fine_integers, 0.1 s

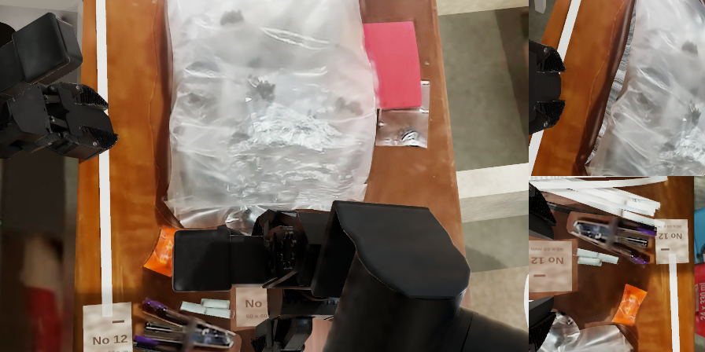R 313 -2 7, -4 29 -96, 99 13 0, 66. L 474 187 17, 22 -48 -85, -90 -43 1, 0. Camera 187 -21 917, 27 3 -96, 11 -99 0
31299,-172,667,-19134,-21861,-2905,6599,47410,18680,1726,23352,-14795,6609,0

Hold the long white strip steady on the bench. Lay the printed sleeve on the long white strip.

31153,-76,303,-19049,-21929,-2888,4900,47314,18757,1507,23411,-14786,6609,0
